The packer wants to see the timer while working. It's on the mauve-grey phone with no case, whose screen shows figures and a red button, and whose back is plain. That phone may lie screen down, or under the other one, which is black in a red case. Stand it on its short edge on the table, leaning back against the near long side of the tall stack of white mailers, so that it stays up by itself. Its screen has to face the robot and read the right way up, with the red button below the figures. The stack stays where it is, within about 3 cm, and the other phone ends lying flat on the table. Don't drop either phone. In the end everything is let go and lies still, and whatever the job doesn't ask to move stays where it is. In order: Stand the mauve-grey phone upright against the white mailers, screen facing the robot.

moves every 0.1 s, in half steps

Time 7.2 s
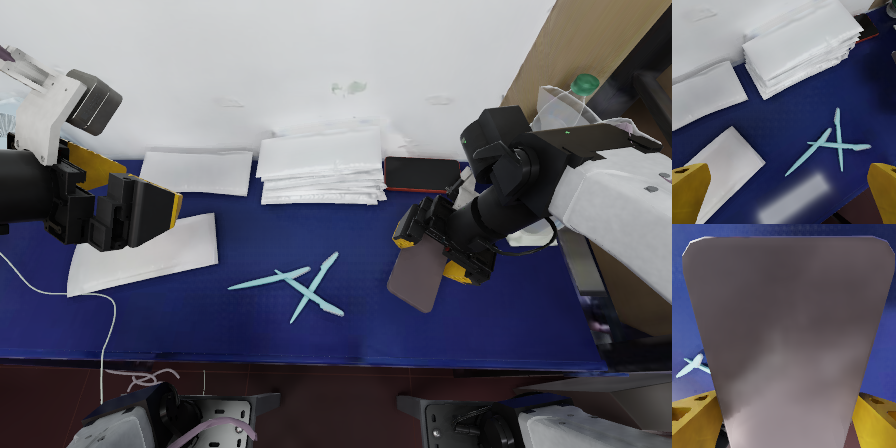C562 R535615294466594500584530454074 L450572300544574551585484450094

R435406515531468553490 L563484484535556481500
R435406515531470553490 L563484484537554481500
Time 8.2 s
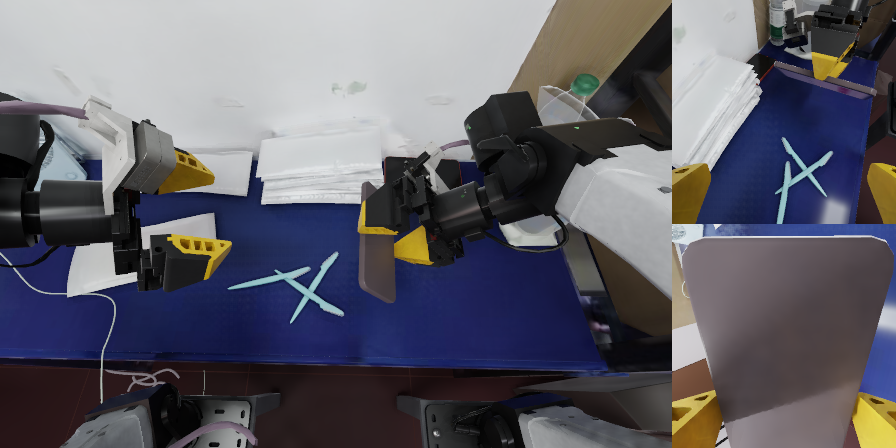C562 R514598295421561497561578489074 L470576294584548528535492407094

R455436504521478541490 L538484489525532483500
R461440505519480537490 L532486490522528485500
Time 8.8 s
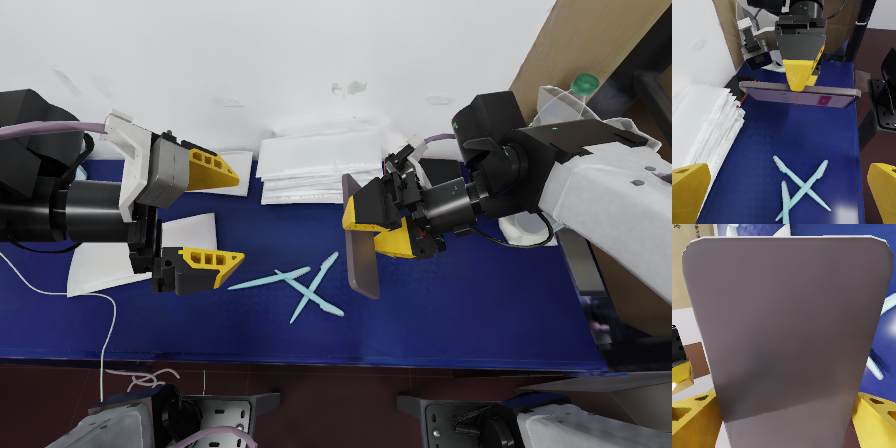C562 R508595295413549492549587499074 L475576292590540517519499402094

R474450500516486530490 L523488493516518486500
R478454501515488526490 L519486497514514488500
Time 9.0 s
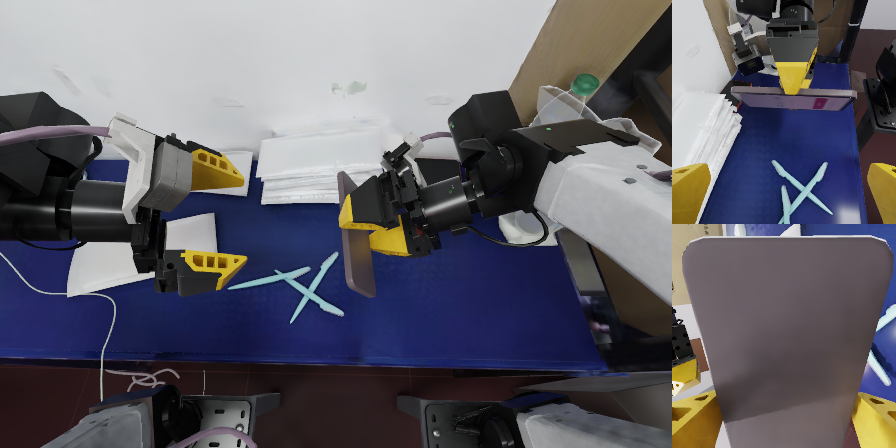C562 R507594295411546491546589502074 L476576291591539514515501401094

R484458500511490522490 L514486498510510489500
R488462500510492518490 L510486497509506491500
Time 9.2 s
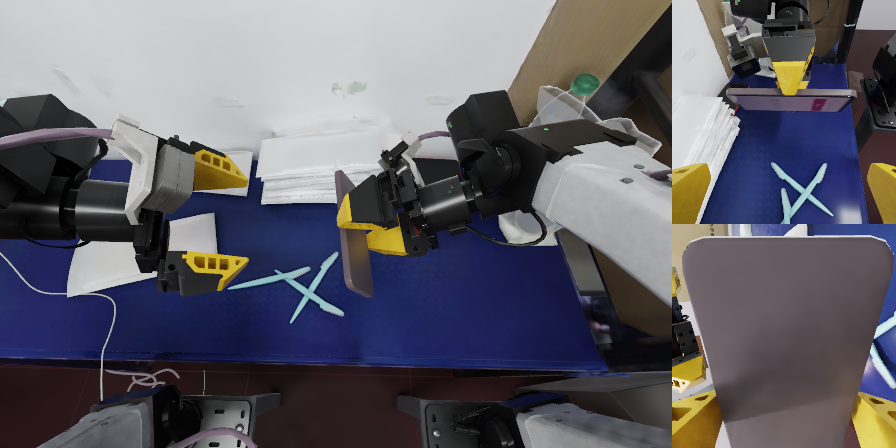C562 R506594295411544491544590502074 L476576291591538513513501401094

R490464501510494516490 L510484499507504491500
R492462501510494516490 L510484499507504491500
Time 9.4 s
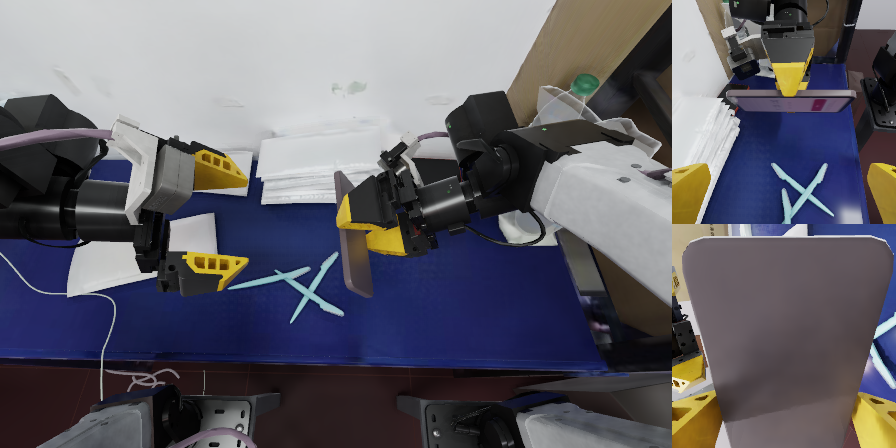C562 R506594295411544490544590503074 L477576291592538513513502401094

R492462501510494516490 L510484499505504491500
R492462501510494516490 L508484499505504491500
R492462501510496516490 L508486499505502491500
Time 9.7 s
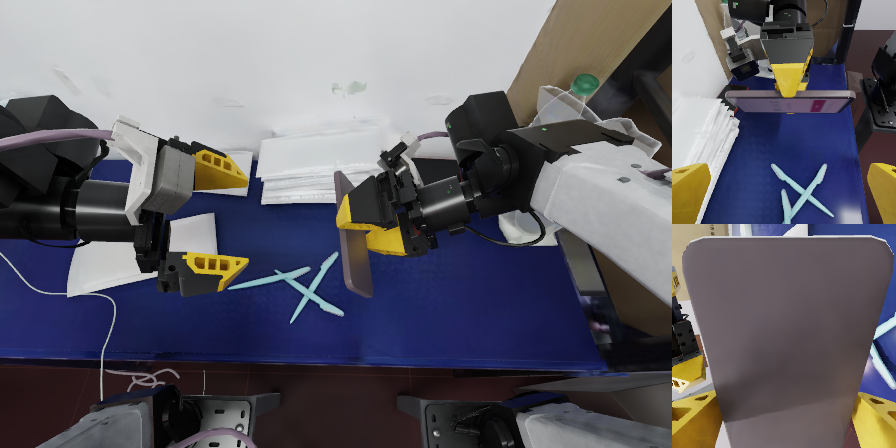C562 R506594295411544490544590503074 L477576291592538512513502401094

R492462501510496516490 L508484499507502493500
R492462501508496515490 L508484499505502493500
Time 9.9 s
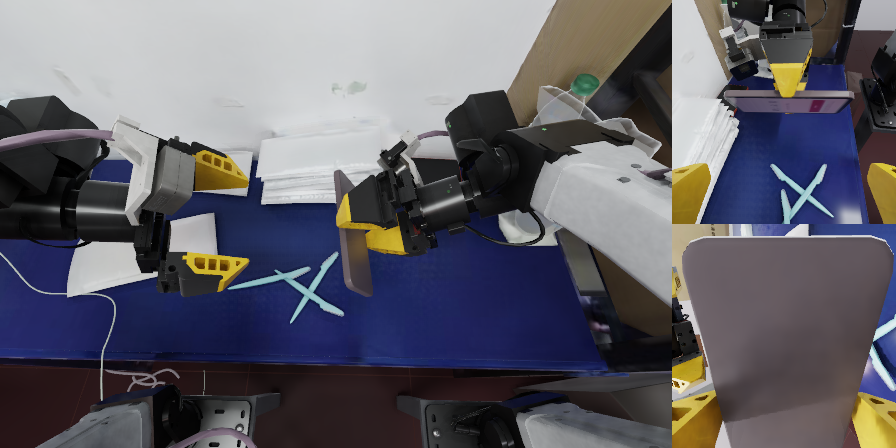C562 R506594295411544491544590503074 L477576291592538512513502401094

R492462499508496515490 L508484499505502493500
R492462499508496515490 L508484499505502493500
R492462499508496515490 L508484499505502493500
R492462499508496515490 L508484499505502493500
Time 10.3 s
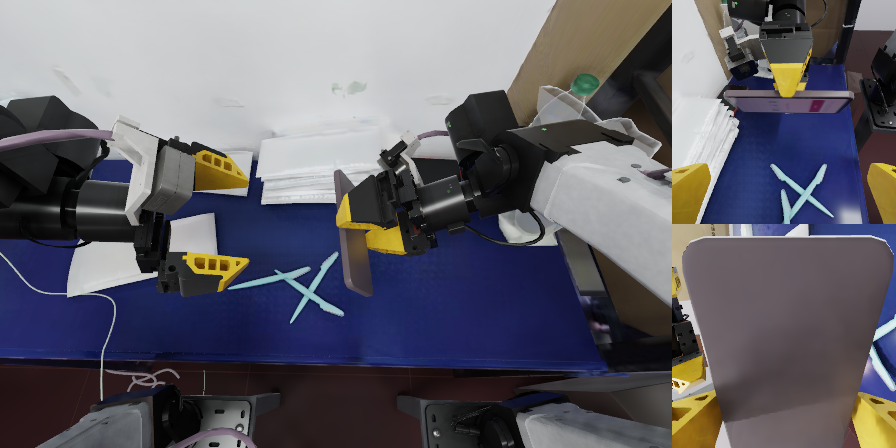C562 R506593295411544491544590504074 L477576291592538512512502401094

R492462499508496515490 L508484499505502493500
R494466499506496513490 L506486499505502493500
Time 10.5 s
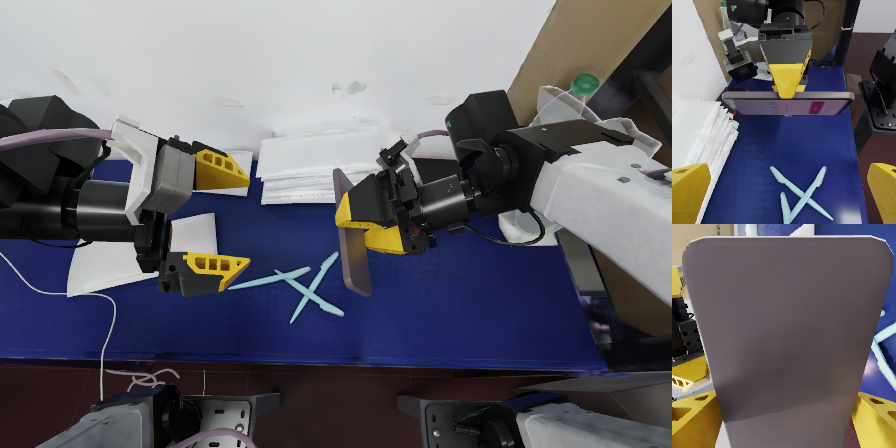C562 R506592295410541490541591504074 L477576291592536512512502401094

R496470499507496511490 L504488501505502495500
R498476502507498507490 L502492500
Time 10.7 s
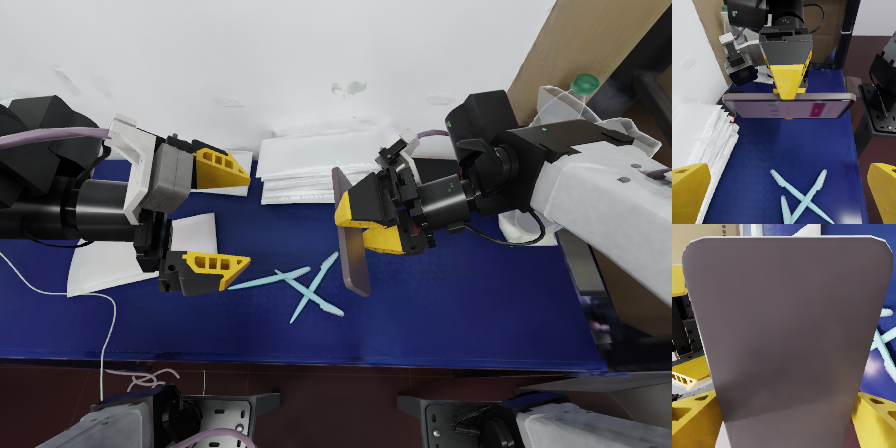C562 R505592295409540490539592504074 L477575291593535512512502401094

R498478502507498505490 L502494500
R499480504508498503490 L502494500
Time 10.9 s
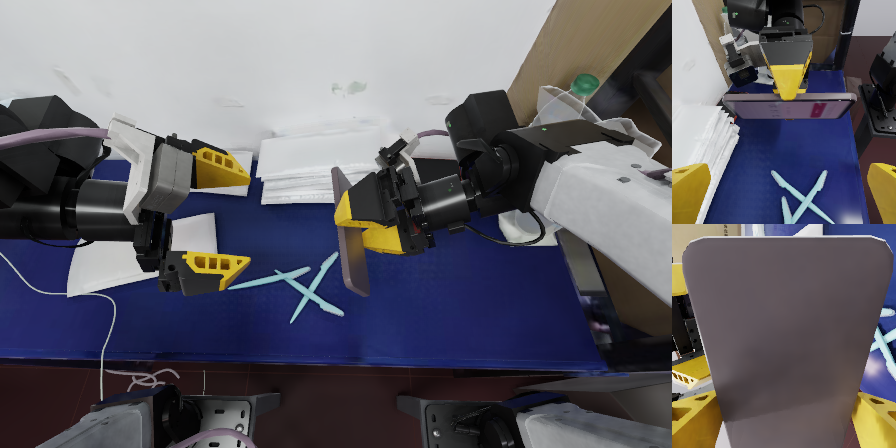C562 R505591295409539489539592504074 L477575291593535512512502401094

R499480504508498503490 L502496500
R499482504508498503490 L502496500
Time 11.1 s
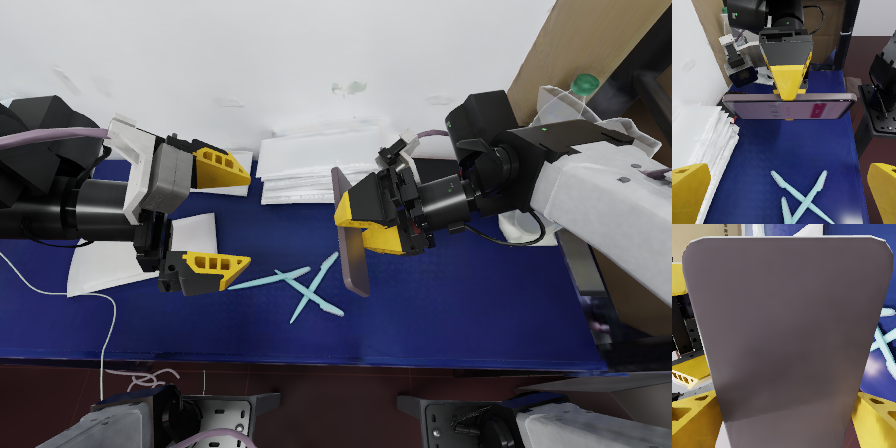C562 R505591295409539489539592504074 L478575291593535512512502401094

R499480504508498503490 L500496500
R499482504508500503490 L500496500
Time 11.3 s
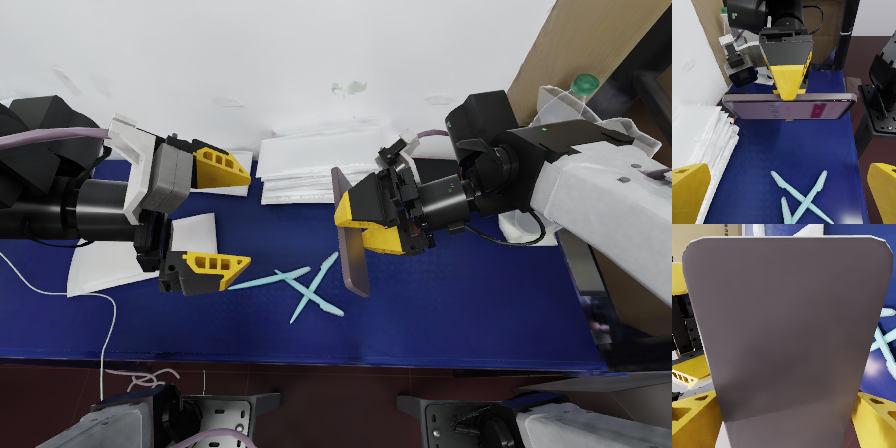C562 R505591295409539489539592504074 L478575291593535512512502401094

R499482504508500503490 L500496500
R499482504508500503490 L500496502
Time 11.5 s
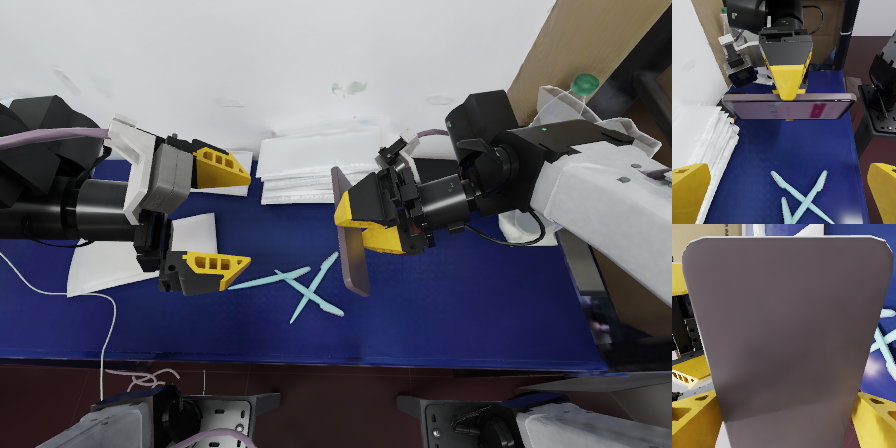C562 R505591295409539489539592505074 L478575291593535512512502401094

R499482504506500503490 L500496502
R499482504506500503490 L500496502
R499482504528490504490 L500496500
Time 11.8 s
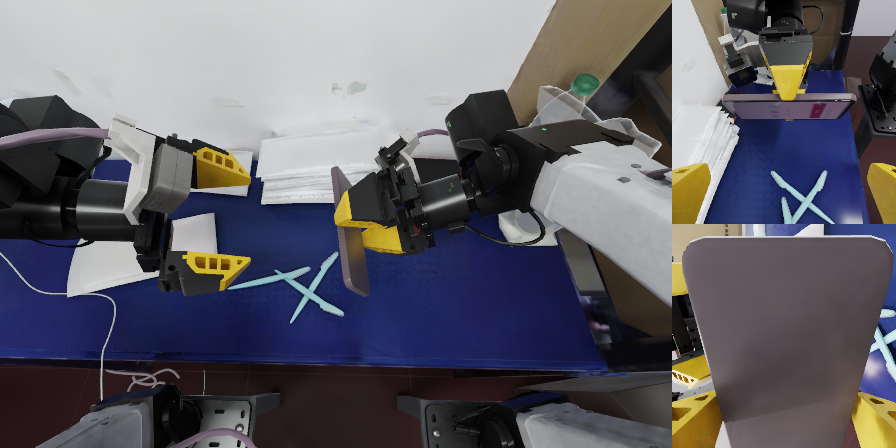C562 R505591295409539489539592505074 L478575291593535512512502401094

R499482504548482507490 L500496502
R499482504585468510490 L500496502
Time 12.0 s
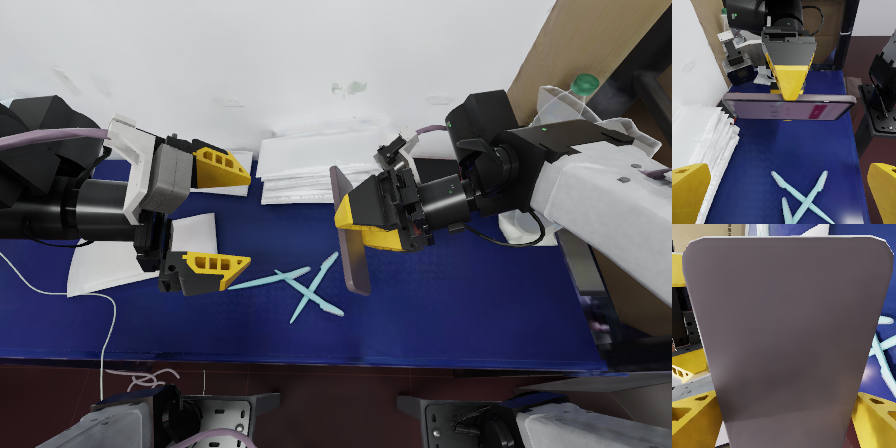C562 R505591295409539489538592512074 L478575291593535512512503401094

R499482504615456512490 L500496502
R499482504635446515490 L508500503
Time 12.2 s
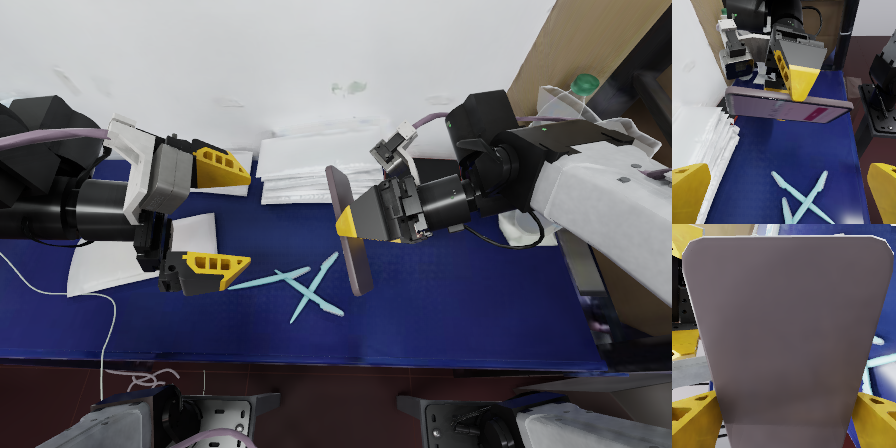C562 R505591295409539489532585543074 L478575291593535512511504401094

R499482504647442516490 L518502504
R499480504653440517490 L538510501
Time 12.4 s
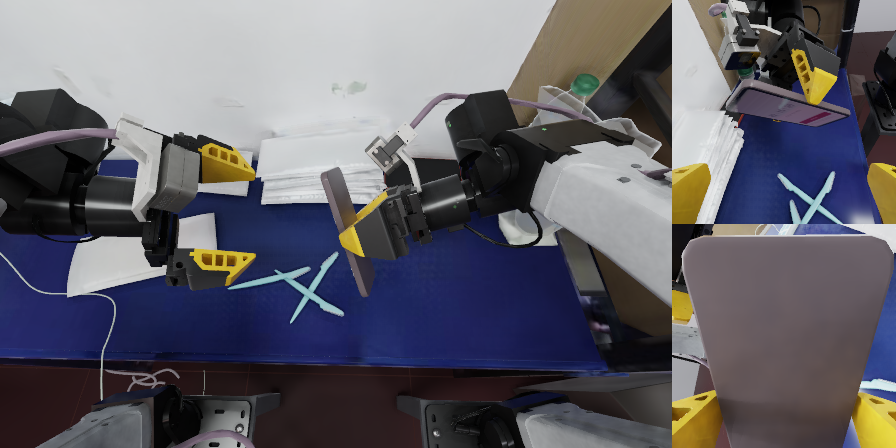C562 R505591295409540490520566572074 L480576293593534512510509401094

R499480504655438516490 L555516498492498499500
R500480502635448515490 L568520493482494500500
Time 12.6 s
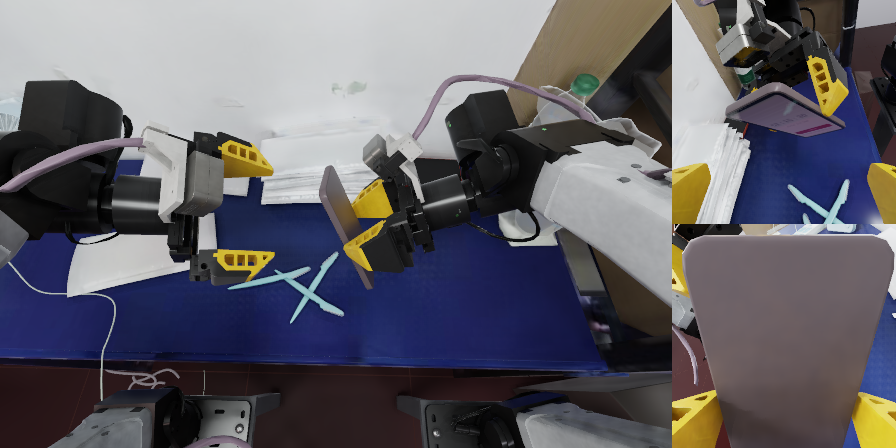C562 R505591295409540490506538592074 L485576293594533512507517402094

R500480502609458513490 L566524493472490500500
R500480502578470509490 L547526494465488503500
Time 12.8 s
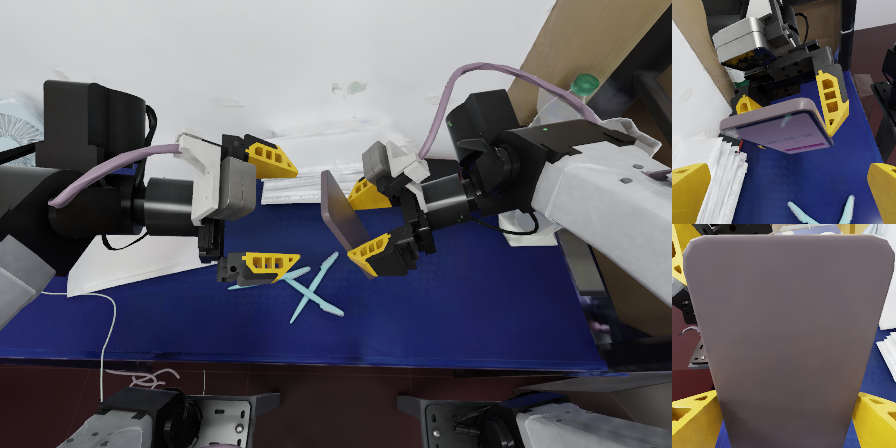C562 R505591295409540490496514599074 L491577293594532510506515401094

R500482502550482507490 L536526499467486504500
R499482504530490504490 L531522506477486505500
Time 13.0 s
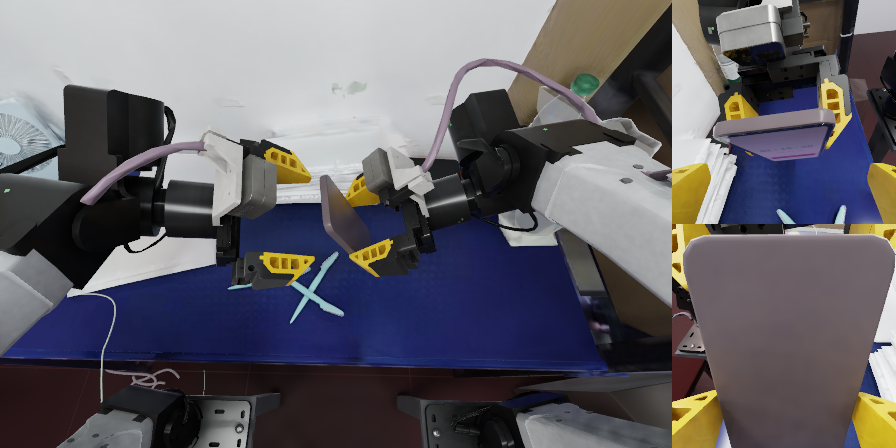C562 R505591294409540490491503600074 L495579293594532509507510401094

R500482502518494502490 L530518504483488504500
R500482502512496504490 L520514505485488504500
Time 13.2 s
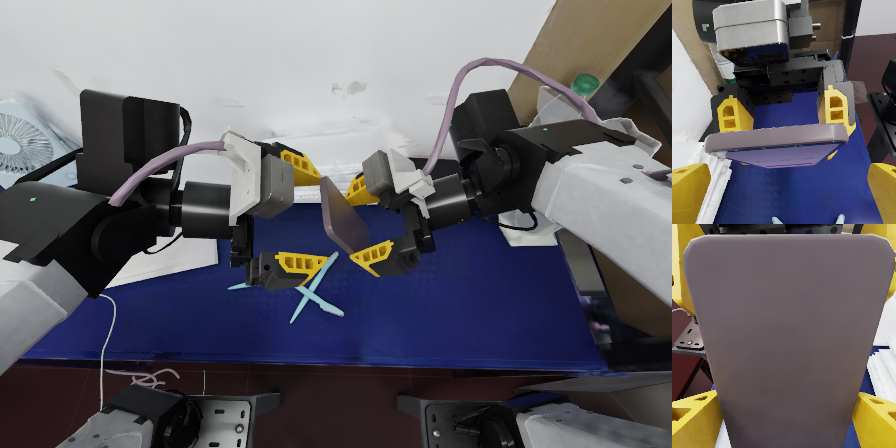C562 R505591294409540491490500599074 L498579293594533509507507401094

R500482502510498503490 L516510504489488505500
R500482502508498503490 L513508506493490505500
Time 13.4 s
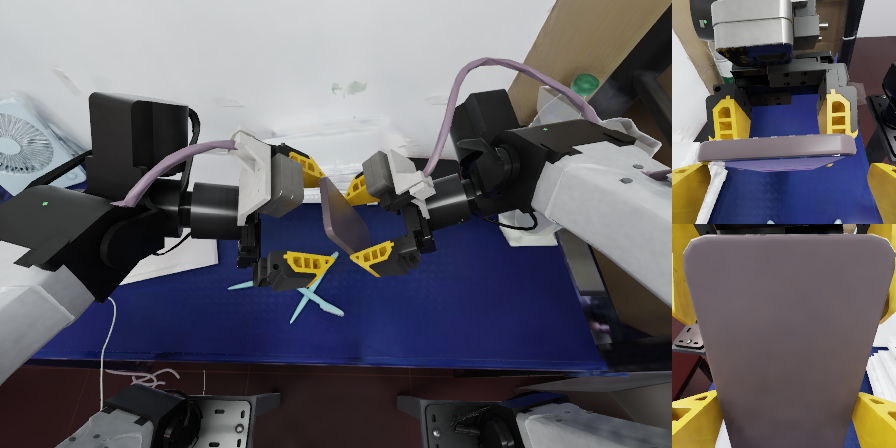C562 R505591294409540491489499599074 L500580293594533509508505400094

R500482502506500503490 L513506506495492503500
R500482502506500503490 L513508508497492504500
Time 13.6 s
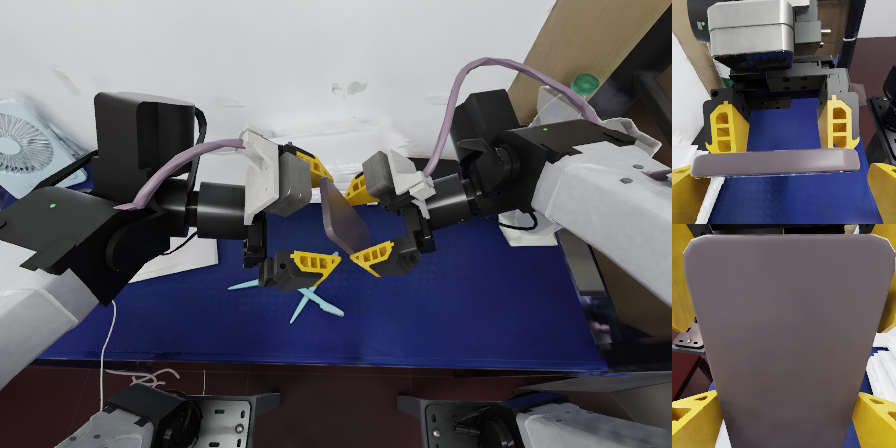C562 R505591294409540491489499599074 L501580293594533509508505400094

R500482502 L509508507497492504500
R500482502 L509510507495492505500
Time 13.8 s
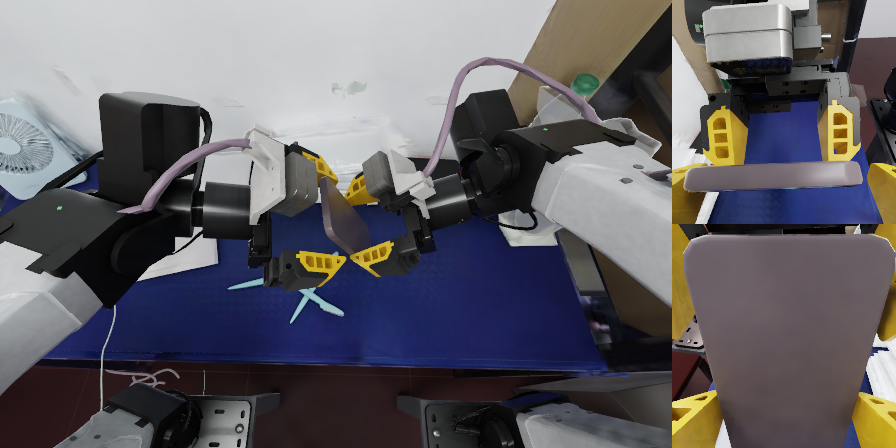C562 R505591294409540491489499599074 L502580293594533509508504400094

R500482502 L509510509497492504500
R500482502 L505510511497492504460
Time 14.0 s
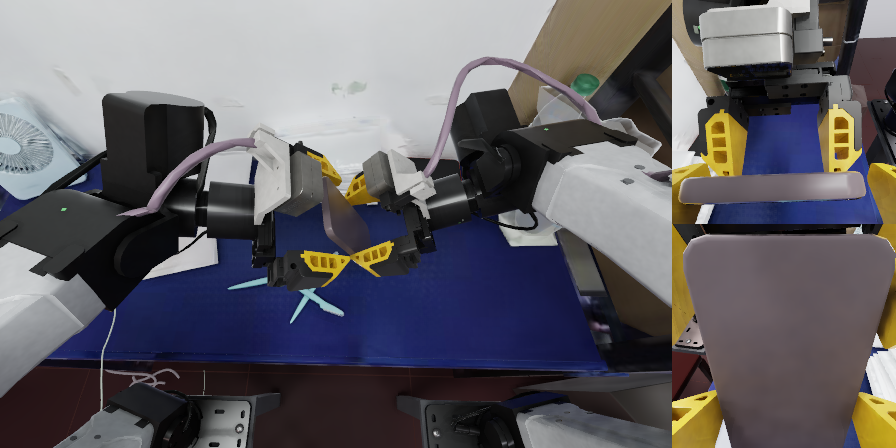C562 R505590294409540491489498599074 L503579293594533510509505401084

R500484502 L501512510497492504460
R499488506 L499514504495494505460
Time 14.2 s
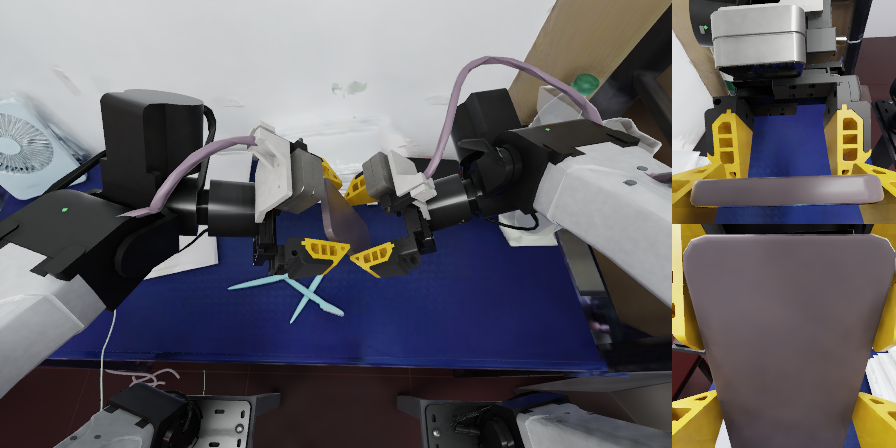C562 R505590294409540490489498599074 L503579294594533511510506401074

R499488506 L500514502493496505460
R499488506 L500514502494496503460
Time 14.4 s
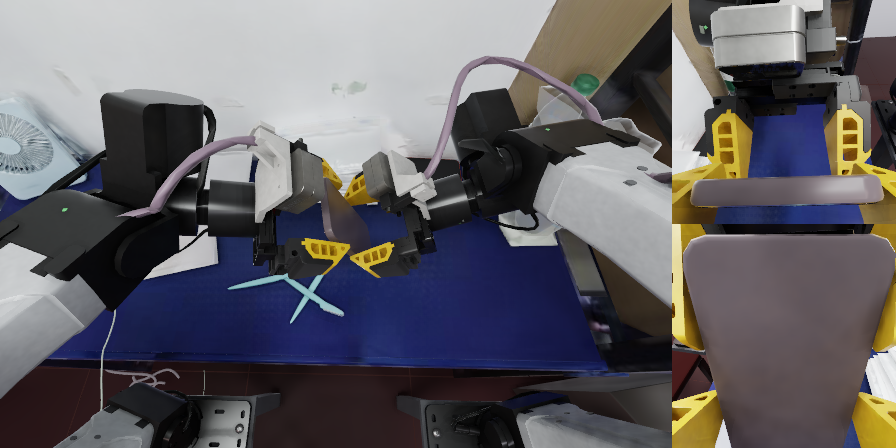C562 R505590294409540491489498599074 L503579294594533511510506401074

R499488506 L500514502495496503490
R501488506 L500514502493496505490
R501488506 L500514502494496503490
R499488506 L500514502494496503490
R499488506 L500514502494496503490
R499488506 L500514502494496503490
R499488506 L500514502493496505490
R499488506 L500514502494496503490
R499488506502500502521 L500514502495496503490
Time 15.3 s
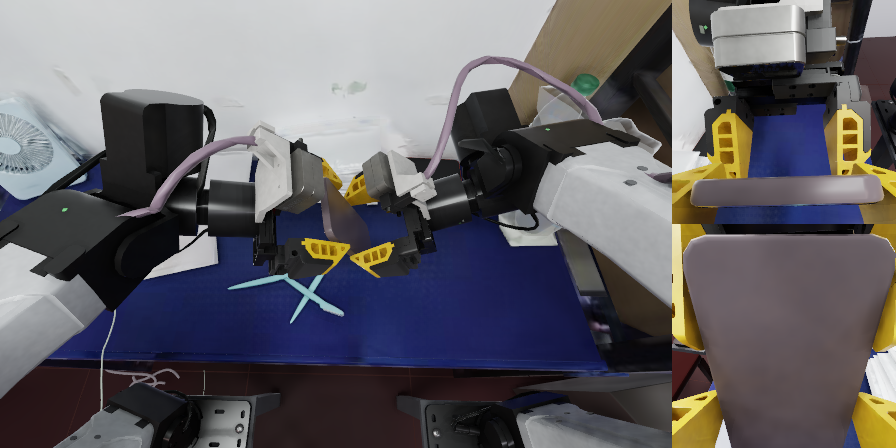C562 R505590294409540491489497599075 L503579294594533511510506401074

R499488506502500502521 L500514502493496505490
R499490504502500502518 L500514502493496505490
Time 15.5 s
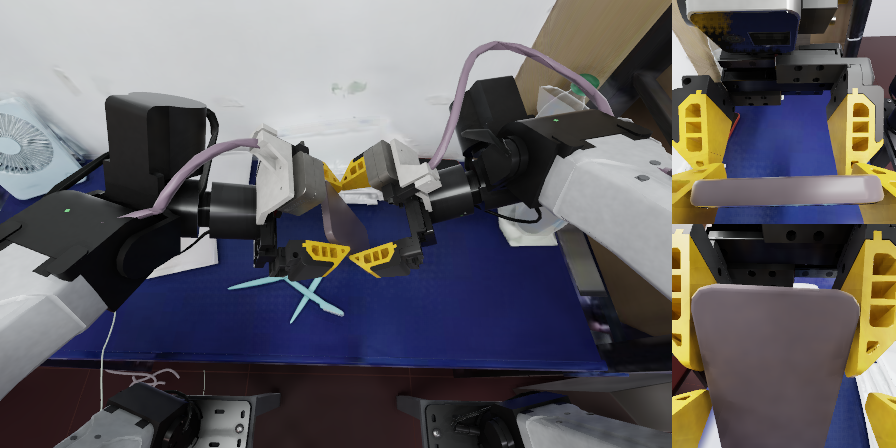C562 R504585295407537491488493599093 L503580293593534511510504401074

R505516497495502495500 L499506504
R506530497493502491500 L499502506
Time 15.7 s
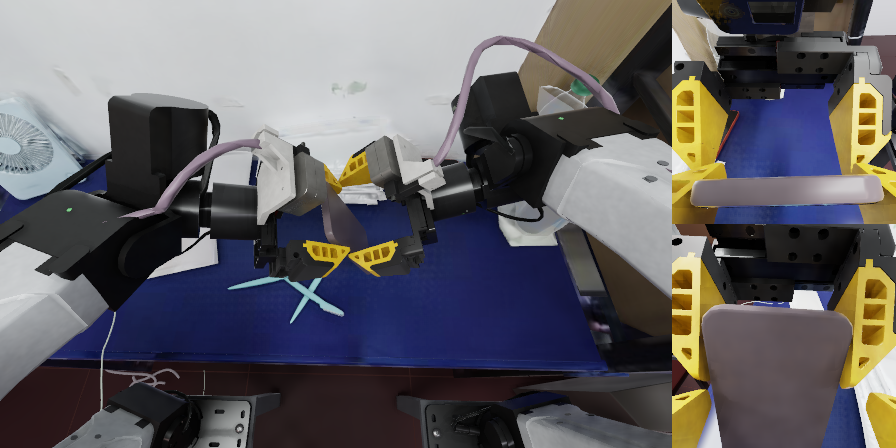C562 R504584295407535491488493599093 L503581293593535511510504401074

R506534497493502491500 L499500504
R518530499493502489500
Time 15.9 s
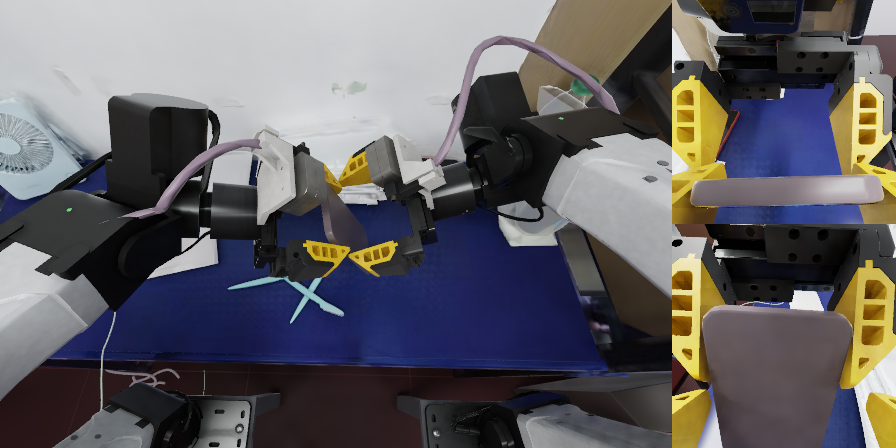C562 R504584295407535491488493599093 L503581293593535511510504401074

R530526500493502489500 L499500504
R552518505496504487500 L499500504
